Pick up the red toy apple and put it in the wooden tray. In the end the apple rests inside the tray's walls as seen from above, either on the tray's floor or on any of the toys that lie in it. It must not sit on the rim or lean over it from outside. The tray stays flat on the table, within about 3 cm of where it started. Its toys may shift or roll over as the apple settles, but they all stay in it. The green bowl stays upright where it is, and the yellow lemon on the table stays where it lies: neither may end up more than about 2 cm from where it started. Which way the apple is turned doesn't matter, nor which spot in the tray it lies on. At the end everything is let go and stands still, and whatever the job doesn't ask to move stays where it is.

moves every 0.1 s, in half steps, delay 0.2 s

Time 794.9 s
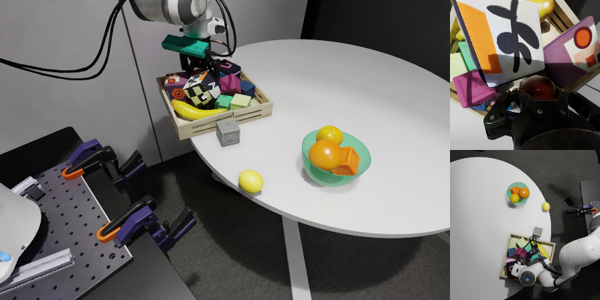C545 R473621444500600498412501547072e435480363

R504504508
R504504508
R504504505
R502504504
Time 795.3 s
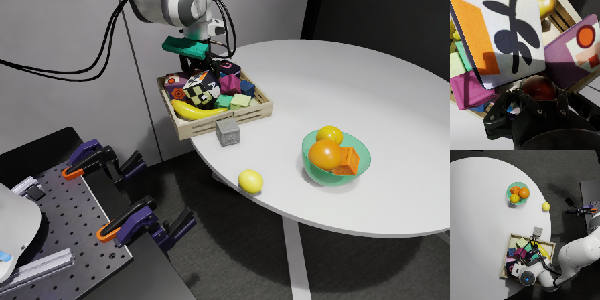C545 R473621444500600499412501547072e435481363

hold
hold
hold
R500502497
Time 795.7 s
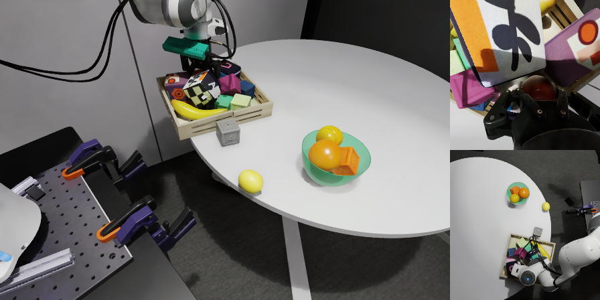C545 R473621445501600500412501547072e435481363

R498502496
R498502496499500502514
R498502496499500502511
R498502496499500502511
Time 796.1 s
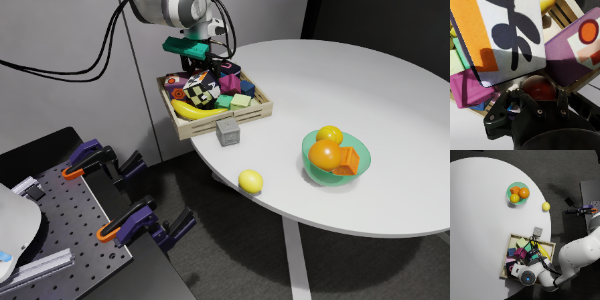C545 R474621445501600500412501547072e435481363

hold
R502494501
R503490502
R503490502
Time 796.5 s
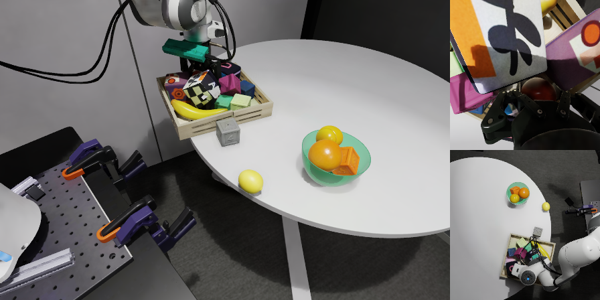C545 R473623445501600500412501547083e435482363

R503490502
R502492501
R500492500
R498494499
R498482499
